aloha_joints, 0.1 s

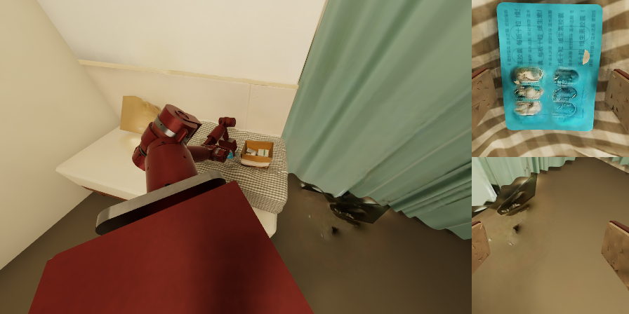R joints 118 -77 -87 -77 18 54 -10, 603 -391 155, 80 3 -60, 3 -100 0, 74. L joints 47 62 -120 -42 -9 93 10, 345 742 33, 12 -18 -98, 48 -85 21, 73. Base. Head 63 45. Camera 39 67 794, 32 60 -73, 89 -45 2
[0.816, 1.085, -2.100, -0.735, -0.161, 1.626, 0.176, 0.99, 2.067, -1.341, -1.515, -1.340, 0.320, 0.938, -0.166, 1.00, 0.000, 0.000, 0.000, 1.100, 0.784]

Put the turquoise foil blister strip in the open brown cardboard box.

[0.815, 1.085, -2.100, -0.716, -0.159, 1.605, 0.178, 1.00, 2.067, -1.341, -1.515, -1.340, 0.320, 0.938, -0.166, 1.00, 0.000, 0.000, 0.000, 1.100, 0.784]
